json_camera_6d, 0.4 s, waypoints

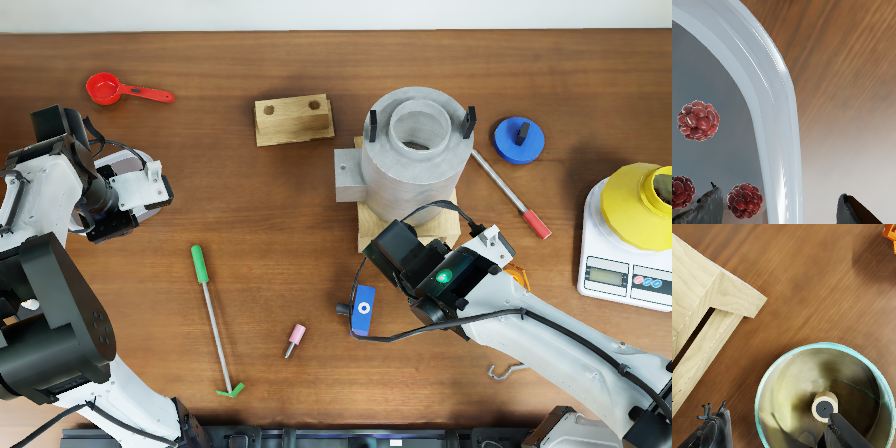R 159 68 819, 25 -9 97, 61 79 -9, 26. L -344 -8 890, -5 25 97, 44 88 -20, 46. Camera 898, -1 -35 -94
{"right": {"position": [0.159, 0.068, 0.819], "rotation": [0.750, -0.613, -0.247, 0.613, 0.785, -0.086], "gripper": 0.026}, "left": {"position": [-0.344, -0.008, 0.890], "rotation": [0.896, -0.416, 0.156, 0.441, 0.875, -0.199], "gripper": 0.046}}

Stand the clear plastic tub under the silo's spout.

{"right": {"position": [0.155, 0.058, 0.806], "rotation": [0.760, -0.594, -0.263, 0.607, 0.794, -0.039], "gripper": 0.026}, "left": {"position": [-0.342, -0.008, 0.890], "rotation": [0.897, -0.416, 0.149, 0.439, 0.876, -0.202], "gripper": 0.045}}
